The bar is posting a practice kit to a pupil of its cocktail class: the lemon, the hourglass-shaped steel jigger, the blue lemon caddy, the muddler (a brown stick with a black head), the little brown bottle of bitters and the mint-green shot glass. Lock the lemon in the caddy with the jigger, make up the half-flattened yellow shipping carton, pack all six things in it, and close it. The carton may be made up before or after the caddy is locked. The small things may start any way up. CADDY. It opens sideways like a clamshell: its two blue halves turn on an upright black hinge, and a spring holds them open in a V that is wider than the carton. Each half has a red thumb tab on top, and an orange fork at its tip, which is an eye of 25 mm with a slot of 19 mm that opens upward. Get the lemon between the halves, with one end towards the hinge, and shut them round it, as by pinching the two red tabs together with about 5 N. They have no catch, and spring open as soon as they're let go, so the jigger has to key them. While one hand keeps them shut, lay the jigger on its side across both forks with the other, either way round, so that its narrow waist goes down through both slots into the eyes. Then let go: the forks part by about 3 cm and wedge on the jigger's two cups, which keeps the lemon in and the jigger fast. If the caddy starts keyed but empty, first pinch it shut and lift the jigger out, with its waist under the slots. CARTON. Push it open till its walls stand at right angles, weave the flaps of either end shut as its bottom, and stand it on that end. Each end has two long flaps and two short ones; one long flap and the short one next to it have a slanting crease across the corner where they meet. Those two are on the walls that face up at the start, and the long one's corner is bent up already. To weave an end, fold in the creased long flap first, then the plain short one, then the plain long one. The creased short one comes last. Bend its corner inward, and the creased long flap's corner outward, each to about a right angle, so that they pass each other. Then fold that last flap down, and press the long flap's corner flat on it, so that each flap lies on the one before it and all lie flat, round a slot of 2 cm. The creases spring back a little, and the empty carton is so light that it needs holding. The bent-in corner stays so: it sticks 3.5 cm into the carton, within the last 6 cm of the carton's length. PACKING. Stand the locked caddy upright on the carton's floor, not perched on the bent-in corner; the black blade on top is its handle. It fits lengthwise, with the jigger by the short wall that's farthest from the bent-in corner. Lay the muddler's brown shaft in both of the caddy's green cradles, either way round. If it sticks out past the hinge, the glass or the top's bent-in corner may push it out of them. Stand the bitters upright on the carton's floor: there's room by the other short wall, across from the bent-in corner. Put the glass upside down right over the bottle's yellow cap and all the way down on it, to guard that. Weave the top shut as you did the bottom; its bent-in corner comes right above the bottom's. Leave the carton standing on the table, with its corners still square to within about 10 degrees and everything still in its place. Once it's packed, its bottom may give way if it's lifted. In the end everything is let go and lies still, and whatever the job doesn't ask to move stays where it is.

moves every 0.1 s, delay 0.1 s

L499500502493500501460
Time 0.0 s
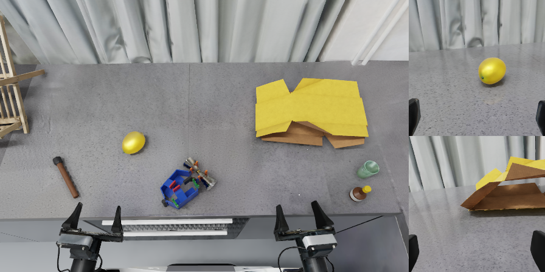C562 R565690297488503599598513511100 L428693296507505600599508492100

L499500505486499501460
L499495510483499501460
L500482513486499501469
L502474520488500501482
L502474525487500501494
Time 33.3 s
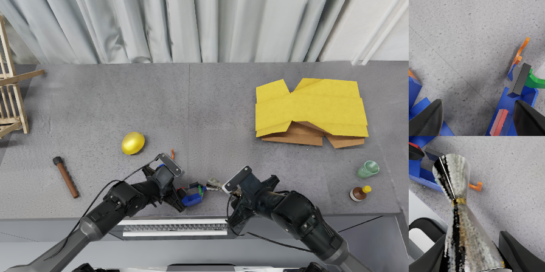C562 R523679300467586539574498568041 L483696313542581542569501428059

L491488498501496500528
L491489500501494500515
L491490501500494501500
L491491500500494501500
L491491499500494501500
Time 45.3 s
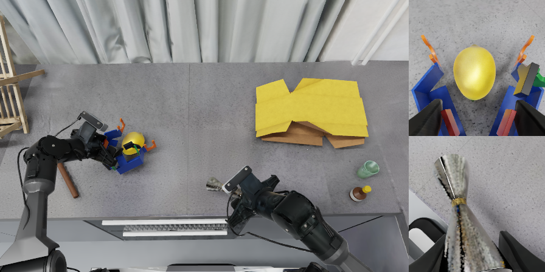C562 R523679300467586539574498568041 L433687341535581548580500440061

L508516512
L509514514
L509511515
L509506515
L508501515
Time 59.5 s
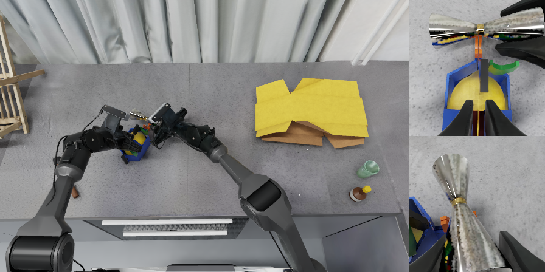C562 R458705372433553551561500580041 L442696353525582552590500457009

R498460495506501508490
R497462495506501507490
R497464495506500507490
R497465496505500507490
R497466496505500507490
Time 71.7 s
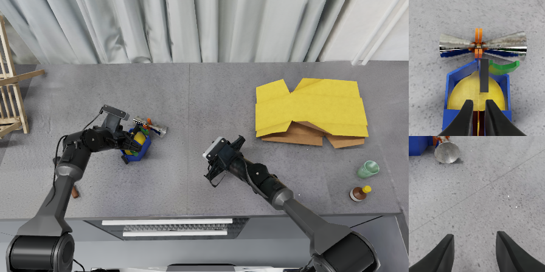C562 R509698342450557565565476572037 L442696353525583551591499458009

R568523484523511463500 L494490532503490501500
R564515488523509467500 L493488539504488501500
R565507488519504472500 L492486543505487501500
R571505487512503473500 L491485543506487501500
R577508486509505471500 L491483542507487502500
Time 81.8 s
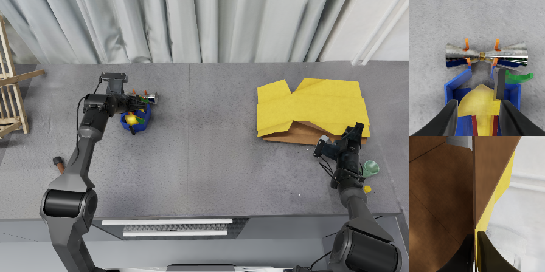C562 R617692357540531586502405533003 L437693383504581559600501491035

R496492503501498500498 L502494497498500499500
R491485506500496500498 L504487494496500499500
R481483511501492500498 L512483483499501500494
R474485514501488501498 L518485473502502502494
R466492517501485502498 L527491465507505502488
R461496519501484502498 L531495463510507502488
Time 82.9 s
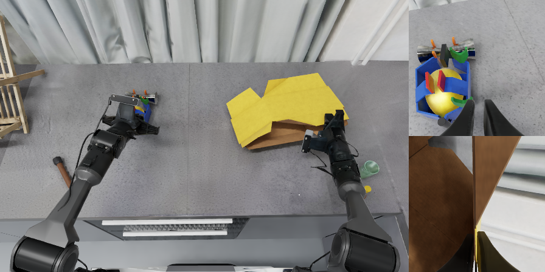C562 R597686367511531595490406532003 L453682361513564575597507477005

R447503525499482504498 L532545458504515499500
R447503525499482504498 L534545461509518493500
R448502525499483504498 L538538466516520485500
R449501524499484503498 L533533470514517487500
R449501523498485503498 L528531470507514492500
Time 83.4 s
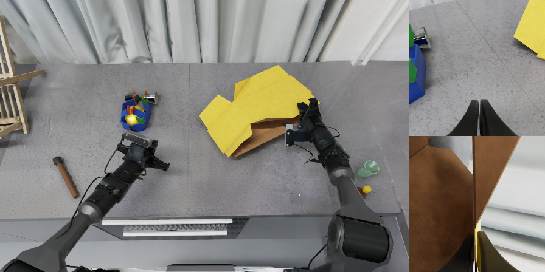C562 R576685377484531594481406528003 L465695345534548580591505458000

R449500523498485504498 L520528475503510496500
R449499522499486504498 L516526479501508496500
R450498521499488504498 L513523483500506495500
R452497521499489503498 L512523485499506495500
R458497520499491503498 L509521490497504497500
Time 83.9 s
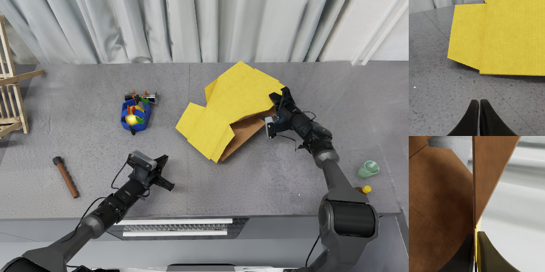C562 R552685386459530586474406521003 L472700335549538578584503446000

R463497518500493503498 L507519495496502498500
R472502515499496503498 L505517497496501499500
R477505513499497503498 L504517498496500499500
R484509510499499503498 L503518498496500500500
R488512508 L502518498495500500500
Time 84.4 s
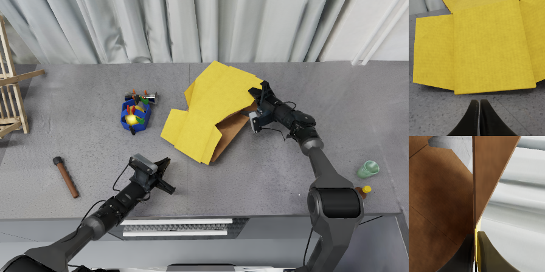C562 R539686391447530579472405517003 L473701334552536578583502444000

R495508507500503502498 L502518499495500500500
R500504506500504501498 L502518499495499499500
R503501505500504500498 L501518499495499500500
R504499505500505500498 L501518499495500500500
R504498505500505501498 L501518499495500500500
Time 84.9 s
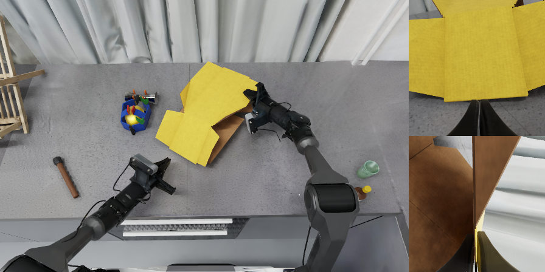C562 R536689391444530578474405517003 L473701334552536577583503444000

R504498505500505500498 L501518499495499500500
R504498505500505500498 L501518500495499500500
R504499505500505500498 L501518500495499499500
R504499504500505501498 L501518500495499499500
R505499504500505501498 L501517499495499499500
R505499504500505500498 L501517499495499500500
R505499504500505500498 L501517499495499500500
R505499505500505501498 L501517499495499499500
R505499504500505501498 L501517500495499499500
R505499504500505500498 L501517499495499499500
R505499505500505500498 L501517499496499500500
R505499505500505501498 L501517499496499500500
R505499505500506501498 L501517499495499499500
R505499504500505500498 L501517499495499499500
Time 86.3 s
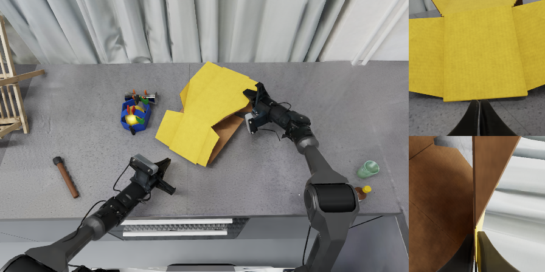C562 R535689391444529578474405517003 L473701334552536577582503443000

R505499504500505500498 L501517499495499499500
R505499504499506501498 L501517499496499500500
R505499505499506501498 L501517499495499500500
R505499505499506500498 L501517499495499499500
R505499504500505500498 L501517499495499499500
R505499505500505500498 L501517499495500500500
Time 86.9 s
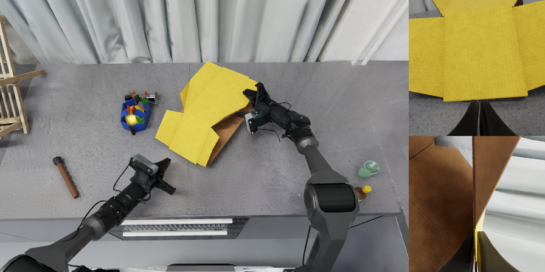C562 R535689391444529578474405517003 L473701334552536577583502444000

R503508504498504499498 L504527503494499499500
R500516503497503499498 L507536507493499498500
R500515503497503499498 L509538510494499498500
R501510503498504499498 L511534511496500499500
R502506503499505500498 L512529512
R503504503499505500498 L513525514
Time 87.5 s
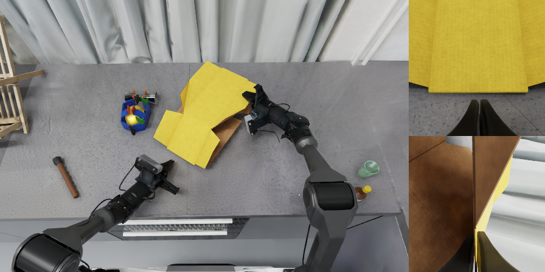C562 R535692391444531576472406518003 L476710336552540575582499443000

R504504503499505500498 L514522516
R504503503499505500498 L514519518
R504499496501505505498 L510514513
R505494489504505509498 L506511506
R500488484505505511498 L503510502
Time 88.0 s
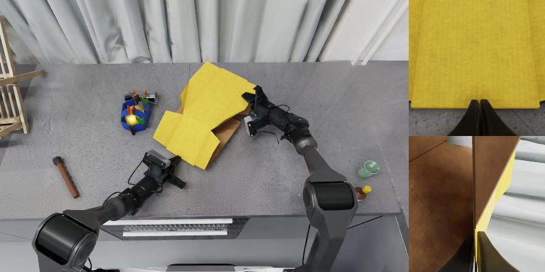C562 R535694390443530576473405517003 L480715342553540575582499443000

R497480484506505512498 L502510501
R490477482506503512498 L502510501
R485475480506501513498 L501511501
R481475478506500514498 L501511501
R477477476506499514498 L501511501
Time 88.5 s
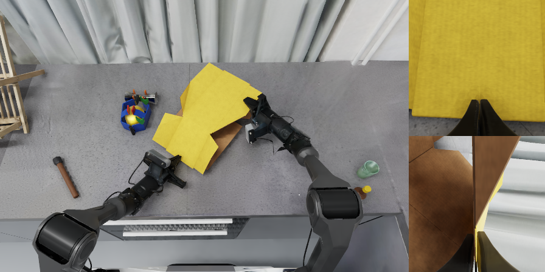C562 R535690384444519580483402511003 L480714342553539575582499443000

R476481475506499513498 L501511501
R475485474505499512498 L501512501
R480490481503499509498 L501512501
R481495482502499507498 L501512501
R483498482501499506498 L501512500
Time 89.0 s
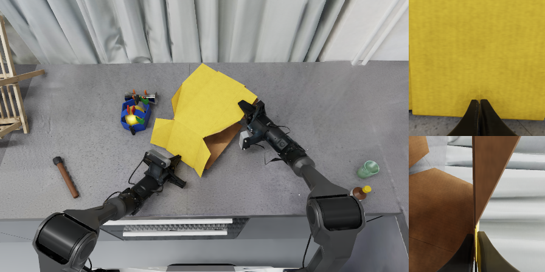C562 R529684376442505581495400503003 L480714342553539575582499443000

R483499482501499506498 L501512500
R485501486500499505498 L501511500
R485502486500498504498 L501511500
R485503486499498502498 L501511500
R484504486498498502498 L501511500
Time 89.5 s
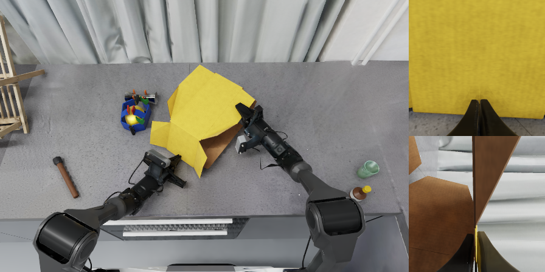C562 R527683373442501582499400500003 L480714342553538576582499443000

R484505486498498501498 L501511500
R485506486 L501511500
R486507486 L501511500
R488507489 L501507500
R490508492 L501503500
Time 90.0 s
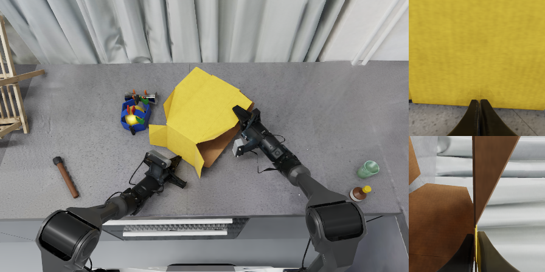C562 R524681370442500581500400500003 L480716342553540575582498443000

R491509493 L501504499
R492508494 L501504499
R492509494 L501504500
R492509494 L501504499
R492509494 L501504499
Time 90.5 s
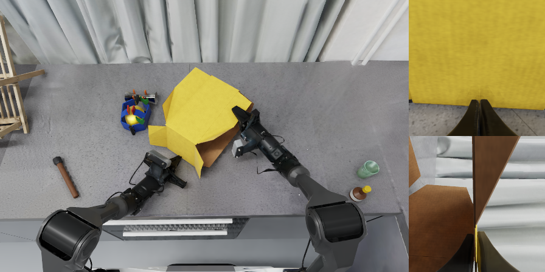C562 R524681369441499581500400500003 L480716342552540575583498444000

R492509494 L501504499
R492509494 L501504499
R494508495 L501504499
R496508497 L501504499
R499508499 L500503499
R500508500 L500503499
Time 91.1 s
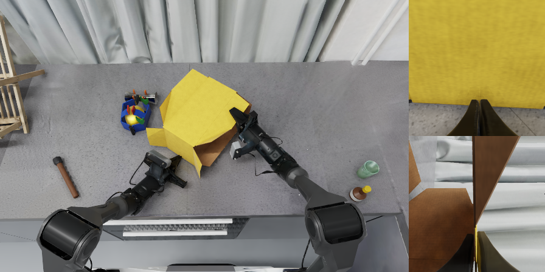C562 R522681368440499580501400499003 L481716343552539576583498444000

R500508500 L500503499
R500508500 L500503499
R500508500 L500503499
R500508500 L500504499
R500508500 L500503499
R500508500 L500503499
R500507501 L500503499
R500507501 L500504499
R501507501 L497488494502502498500
R501507501 L494473490504502496500
R501507501 L483468481503502497500
R502507501 L474467474502502498500
R502507502 L462478485502500498500
R502506501 L457487499
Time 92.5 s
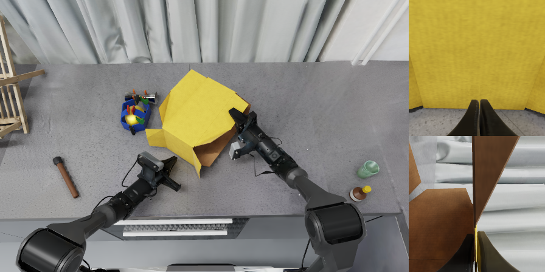C562 R521681367440499580501400499003 L476706337556535575581498441000

R502506501 L455493512502500498500
R502506502 L455494518502501497500
R502507502 L457493523502502496500
R502506501 L457493526502504496500
R502506501 L457493526501506497500
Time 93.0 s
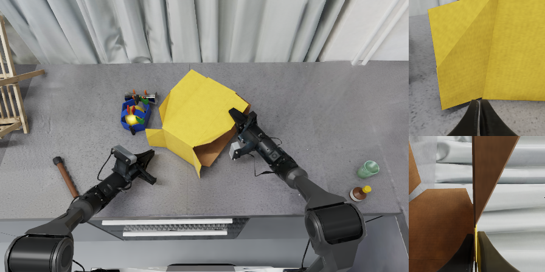C562 R521681367440499580501400499003 L456703345558531576580497440000

R502507502 L457493526500507498500
R502506502 L470496531500508499500
R502506502 L484500536499508500500
R502506501 L503505534500505499500
R502506501 L514507531
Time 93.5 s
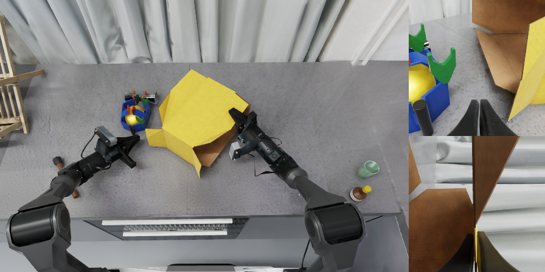C562 R521681367440499580501400499003 L447703357567531568572498430000

R502506502 L517505524
R502506502 L514502522501496499500
R502506502 L511498511501494499500
R502506502 L511496500501494499500
R502506502 L512495492501495499500
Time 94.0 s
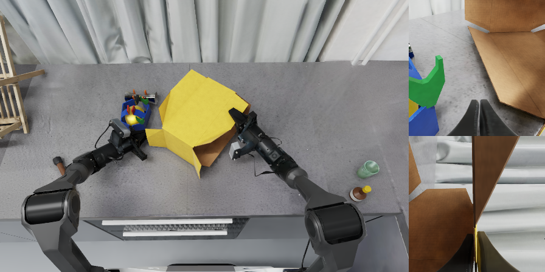C562 R521681367440499580501400499003 L456708364570531565569497427000

R502506502 L512494487500495499500
R502506501 L505493483500493499500
R502506501 L500494478501492499500
R502506501 L502495473501492499500
R502506501 L504495473501492499500
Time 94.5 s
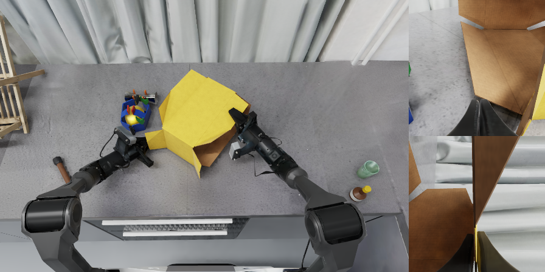C562 R521681367440499580501400499003 L459709357566532568573496431000

R502506501 L505496474501492499500
R502505501 L505496476501491500500
R502505501 L508496478501491500500
R502505501 L511497479501491500500
R502505501 L507497487500493499500
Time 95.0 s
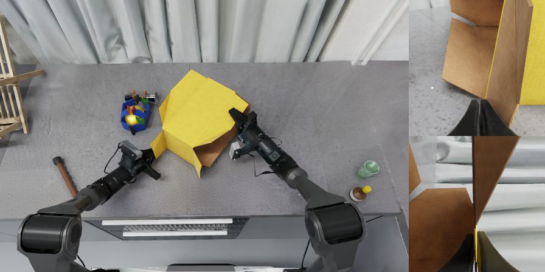C562 R521681367440499580501400499003 L463709347558532575580496440000

R502505501 L506498490
R501505501 L494498490
R501505501 L482499488
R501505501 L473494480499502499500
R501505501 L467488474497501498500
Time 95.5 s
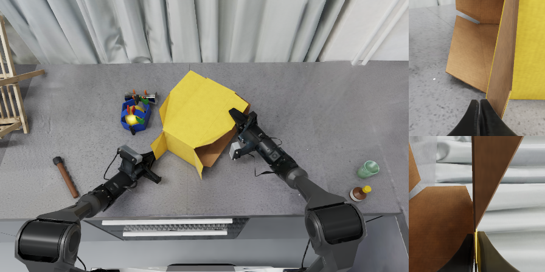C562 R522681367440499580501400499003 L461709344556533576581497441000

R501505501 L474480464495499498500
R501505501 L482476457494499499500
R501505501 L489477457495497502500
R501505501 L490482460496494505500
R501505501 L495486465500491507500
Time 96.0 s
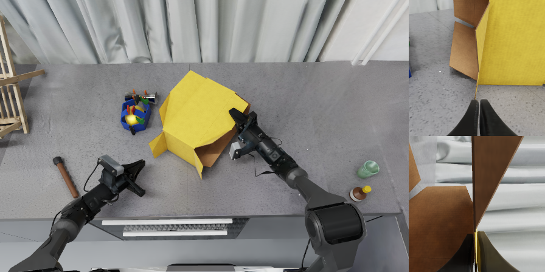C562 R522681367440499580501400499003 L454696328557534575580497440000

R501505501 L500489469503490508500
R501505501 L510501468499494507500
R501505501 L516511468494498505500
R501505501 L515506477492493509500
R501505501 L511498486494488516500
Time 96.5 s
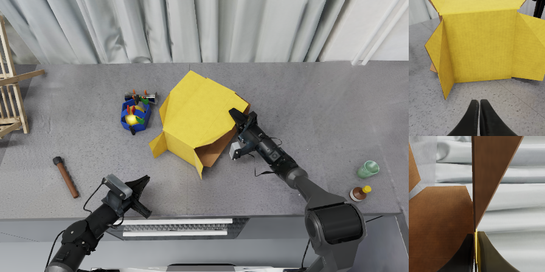C562 R522681367440499580501400499003 L464691313555537575578509438000

R501505501 L509486495496487510500
R501505501 L509479499497488502500
R501505501 L511483500491490501500
R501505501 L513488500487491504500
R501505501 L518496504481490510500
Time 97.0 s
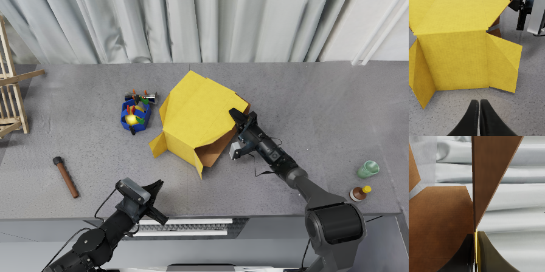C562 R522681367440499580501400499003 L473681309550542576582507443000

R501505501 L523502506478490514500
R501505501 L525505512480492514500
R501505501 L526506517484494512500
R501505501 L524507521490496509500
R501505501 L522507524494498507500
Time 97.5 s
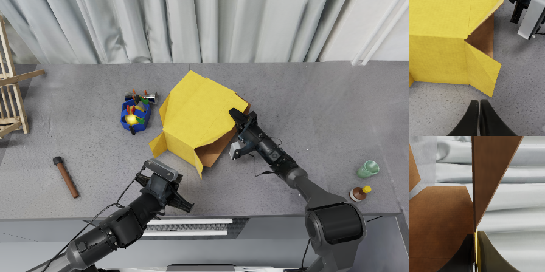C562 R522681367440499580501400499003 L487678312540564566586499449000

R501505501 L517507524497498505500
R501505501 L513506523498498505500
R501505501 L504504517500498504500
R501505501 L497502511501499504500
R501505501 L492502507501498504500
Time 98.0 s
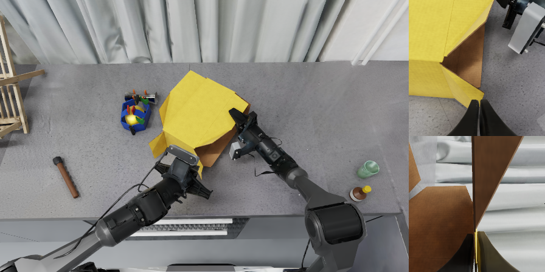C562 R522681367440499580501400499003 L496680319539568562586497449000

R501505501 L492501506501498504500
R501505501 L492501506502498504500
R501505501 L491501506501498504500
R501505501 L491501505501498504500
R501505501 L491502505501498504500
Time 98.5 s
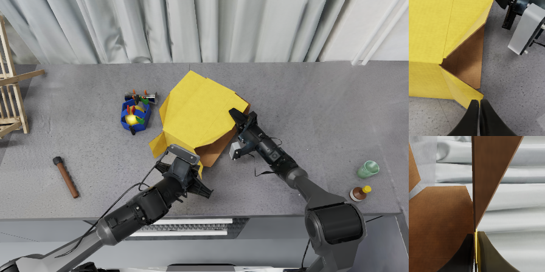C562 R522681367440499580501400499003 L497679319539568562586497449000

R501505501 L490502505501498504500
R501505501 L490502505501498504500
R501505501 L490502505501498504500
R501505501 L490502506502498504500
R501505501 L490502506502498504500
R501505501 L491502505501498504500
R501505501 L491502505501498504500
R501505501 L491502504501499504500
R501505501 L492502504502499504500
R501505501 L492502504502499503500
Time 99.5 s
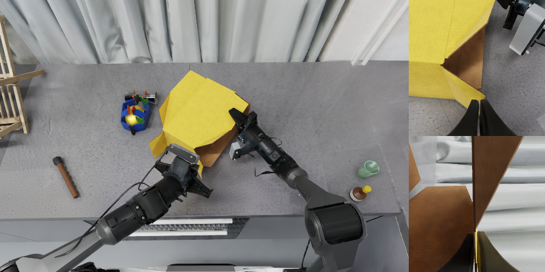C562 R522681367440499580501400499003 L496680319539568562586497449000

R501505501 L492502504501498503500
R501505501 L492502504501498503500
R501505501 L492502504501499503500
R501505501 L492502504501499503500
R501505501 L493502504501499503500
R501505501 L493502503501498503500
R501505501 L493502503501498503500
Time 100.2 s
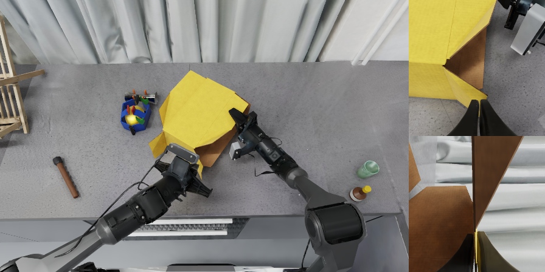C562 R522681367440499580501400499003 L496680320539568562586498449000

R501505501 L493502503501498503500
R501504501 L491507506501496504500
R501504501 L489512509502494506500
R501504501 L493515511502494506500
R501504501 L498517511501495505500
R501504501 L503514512501497505500
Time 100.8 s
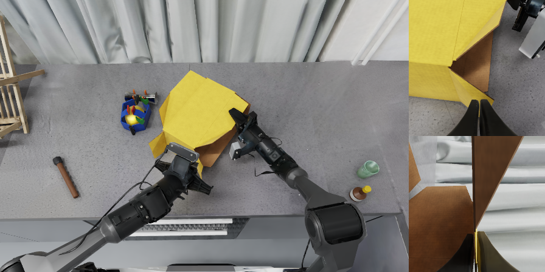C562 R522681367440499580501400499003 L495682322535568564588499453000

R501504501 L507508513502498504500
R501504501 L509503514503499503500
R501504501 L510500515503500502500
R501504501 L508502516503500501500
R501504501 L505504517502499502500
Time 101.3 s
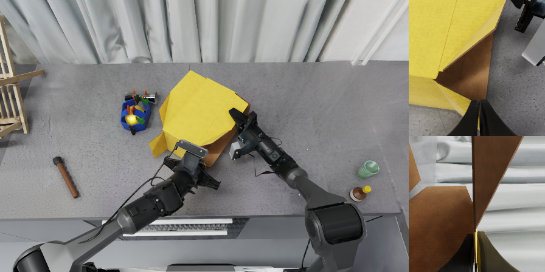C562 R522681367440499580501400499003 L500686326533569564589500454000

R501504501 L499507517502499502500
R501504501 L495509518502499502500
R501504501 L493506513502499502500
R501504501 L492503508502499503500
R501504501 L496494504502500503500
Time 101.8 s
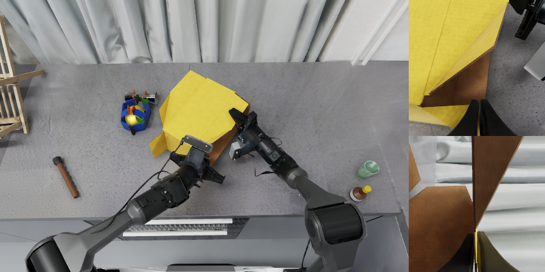C562 R522681367440499580501400499003 L503689331534569564589499454000

R501504501 L500486502502500503500
R501504501 L503481502502500503500
R501504501 L504478499502500502500
R501504501 L505478497502501502500
R501504501 L505478497
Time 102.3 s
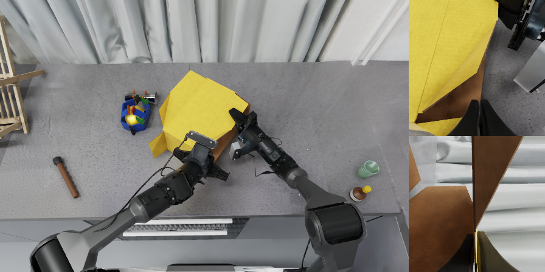C562 R522681367440499580501400499003 L507684332535568564588499453000

R501504501 L498480503
R501504501 L491481510
R501504501 L485481514
R501504501 L482480516
R501504501 L481481517
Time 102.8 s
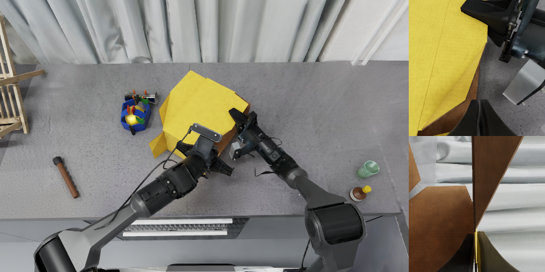C562 R522681367440499580501400499003 L509677334536568564587500451000

R501504501 L481483517
R501504501 L481486520
R501504501 L480488521501499501500
R501504501 L484490515
R501504501 L487491509
